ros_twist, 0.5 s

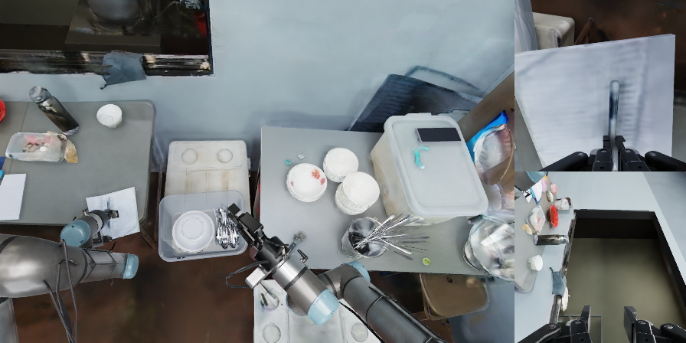R 436 -2 403, 76 65 0, 0 0 100, 39. L 615 495 -75, 54 7 -84, -15 99 -2, 7. Camera 173 8 1143, 45 -9 -89, -5 -100 8

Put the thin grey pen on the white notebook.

right_twist: {linear: {x: 0.000, y: 0.000, z: 0.000}, angular: {x: 0.00, y: 0.00, z: 0.00}}
right_gripper: {position: 0.039}
left_twist: {linear: {x: -0.004, y: 0.006, z: -0.040}, angular: {x: 0.00, y: 0.00, z: 0.00}}
left_gripper: {position: 0.003}
